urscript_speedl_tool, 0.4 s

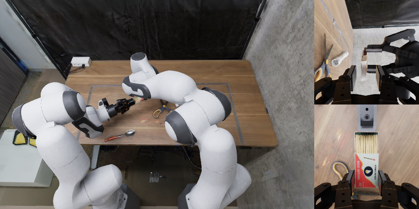R -103 940 654, 0 100 0, -46 0 89, 33. L -179 953 614, 88 0 47, -1 -100 1, 30. Camera 1106, -2 85 53, 100 2 0

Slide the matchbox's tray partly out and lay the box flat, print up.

speedl(in_tool([0.013, 0.021, 0.025, 0.00, 0.00, 0.00]), a=5) # right
rq_move(255) # right
speedl(in_tool([0.000, -0.002, -0.106, 0.00, 0.00, 0.01]), a=5) # left
rq_move(164) # left
